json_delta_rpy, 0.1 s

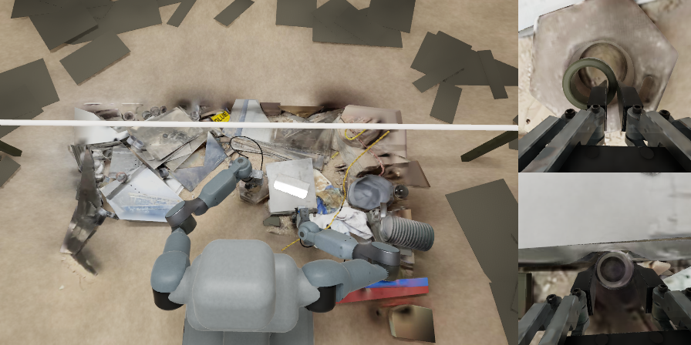R 327 -254 33, 42 5 -91, 10 -100 -1, 36. L 474 3 98, -2 -14 -99, -98 17 0, 10. Camera 62 -46 1572, 32 1 -95, 1 -100 -1

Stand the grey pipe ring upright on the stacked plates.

{"right": {"grip": 0.00}, "left": {"position": {"x": 0.4, "y": -0.2, "z": -3.2}, "grip": 0.00}}
